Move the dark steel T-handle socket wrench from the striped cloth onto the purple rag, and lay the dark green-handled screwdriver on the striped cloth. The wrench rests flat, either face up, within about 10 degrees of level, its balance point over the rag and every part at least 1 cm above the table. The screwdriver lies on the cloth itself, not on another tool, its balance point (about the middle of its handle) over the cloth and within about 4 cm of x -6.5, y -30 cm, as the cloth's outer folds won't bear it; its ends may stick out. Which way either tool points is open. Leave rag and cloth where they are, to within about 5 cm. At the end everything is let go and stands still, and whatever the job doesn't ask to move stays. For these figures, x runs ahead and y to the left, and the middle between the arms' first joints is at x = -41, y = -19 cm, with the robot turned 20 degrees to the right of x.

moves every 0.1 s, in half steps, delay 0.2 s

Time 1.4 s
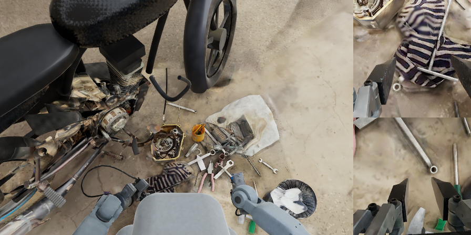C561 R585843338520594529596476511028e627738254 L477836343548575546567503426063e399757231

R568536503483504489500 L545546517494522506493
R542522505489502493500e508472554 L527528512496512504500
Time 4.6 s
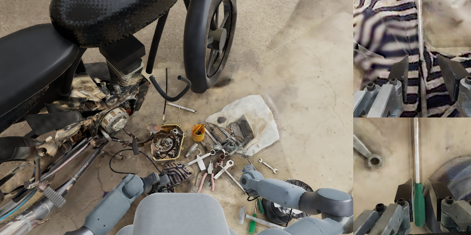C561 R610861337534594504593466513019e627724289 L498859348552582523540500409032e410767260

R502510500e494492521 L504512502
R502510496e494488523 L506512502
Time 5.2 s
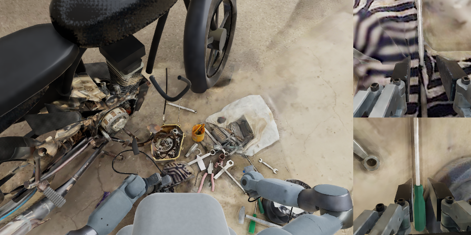C561 R611864337533594505593466513019e626723292 L500862349552582523540500409030e412768261

R502512496e490494521 L504512504
R506508500 L506510504
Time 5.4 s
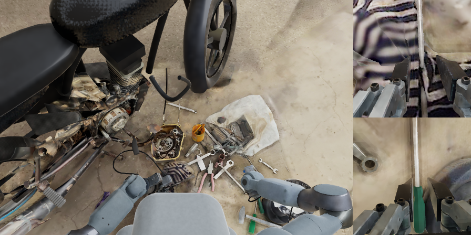C561 R611865336533594504593467513019e625722294 L501864349552582523540500409030e413769262

R504504500 L502508502e514506497
L500506504e512506495
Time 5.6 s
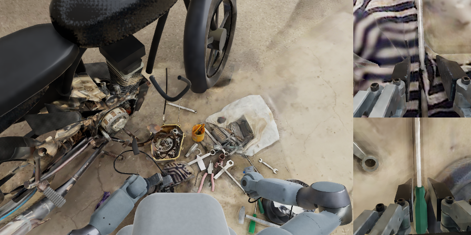C561 R612865336533594504593466513019e625722294 L501865349552582523540500408030e415769262

L498508500
Re493492519 L496508500
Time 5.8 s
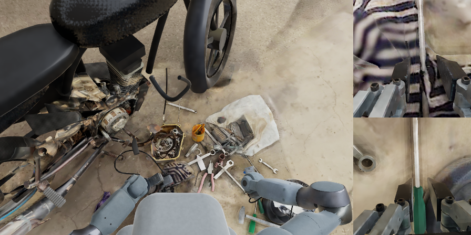C561 R612866336534594504593466513019e625722294 L502865349552582523540501408030e415770262

Re492488521 L498508500
R500500500 L500500500
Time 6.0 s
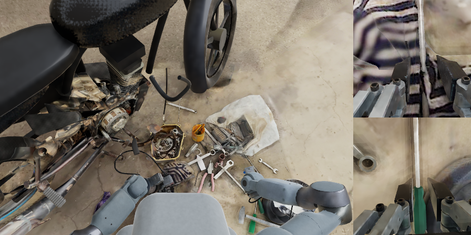C561 R611866336533594504593467513019e625721296 L502865350553582524540501408030e416770262

R500500500 L500500500
hold
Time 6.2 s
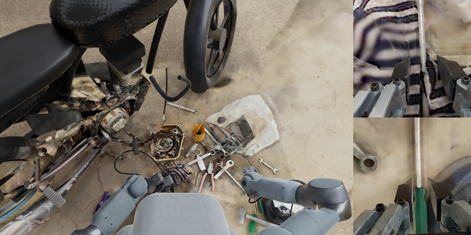C561 R611866336533594505593466513019e624720297 L502865350552582524540500408030e416770262

hold
L500500500500500500470
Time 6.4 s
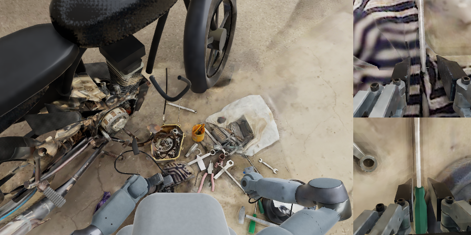C561 R611866336533594505593466513019e624720297 L502865350552582524540500408030e416770262

L500502500500500500470
L498502500500500500481
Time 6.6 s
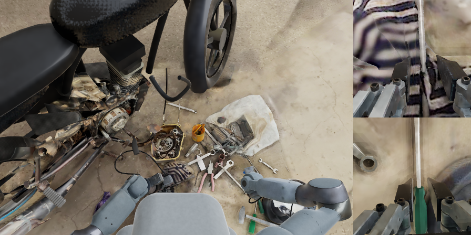C561 R611866336533594504593466513019e624720297 L502865350552582524540500408014e416770262

L498502498500500500492
L498500498500500500492
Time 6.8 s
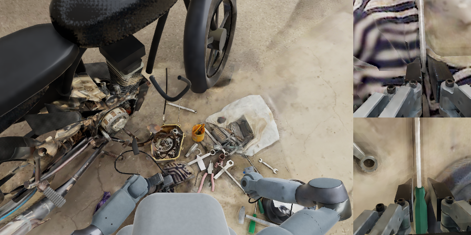C561 R611866336533594504593466513019e624720297 L502865350552582524540500408010e416770262

L500500500500500500492
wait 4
R502502500
R502506500
R502508500
R502508498
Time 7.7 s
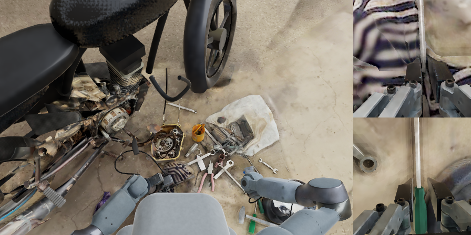C561 R612866337534594504593466513019e624721297 L502865350552582524540501408010e416770262

R502508498
R502510498500502500500e491496515
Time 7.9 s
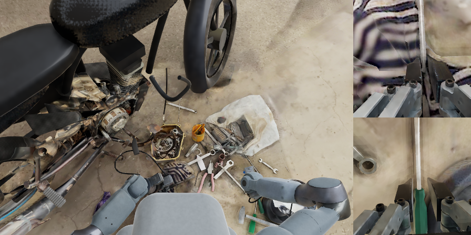C561 R612867337534594504593466513019e624721298 L502865350552582524540501408010e416770262

R502510498e489496517
R506506504
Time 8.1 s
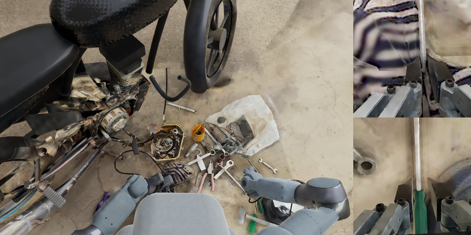C561 R612868336533594504593466512019e623721299 L502865350552582524540501408010e416770262

R504502502502500500481
R500502500502500500481
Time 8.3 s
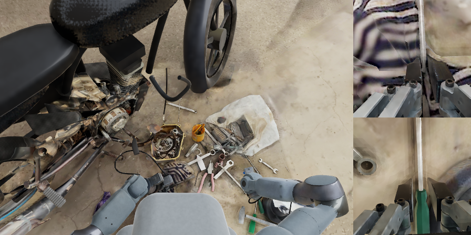C561 R612868337534594504593466512015e622721300 L502865350552582524540501408010e416770262

R500502498500500500490
hold
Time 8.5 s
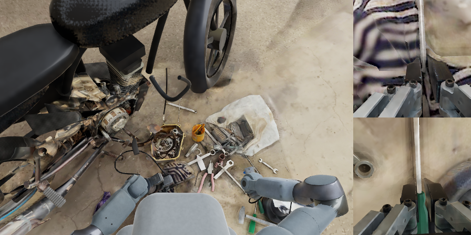C561 R612868337534594505593466512005e622721300 L502865350552582524540501408010e416770262

hold
hold
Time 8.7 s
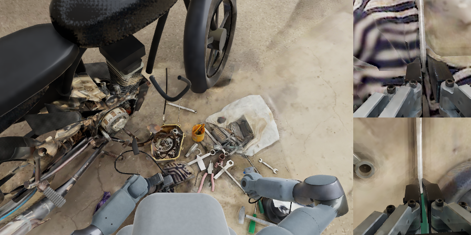C561 R612868337534594504593466512005e623720300 L501865349552582523540500408010e415770261

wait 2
R500500500
hold
R500498500
hold
R490474499 L496478498
R480452500 L494456498
R460432507 L478432496502492498492
R449422510 L463418491502484498492
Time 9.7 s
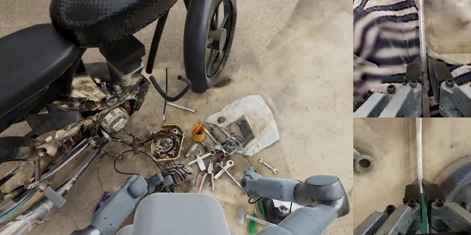C561 R611862336535594504593465512005e624718299 L500861349552582524541500409010e413769259

R435438513503498508496 L449444484502478498492
R425460516501498510496 L449468484504476498492
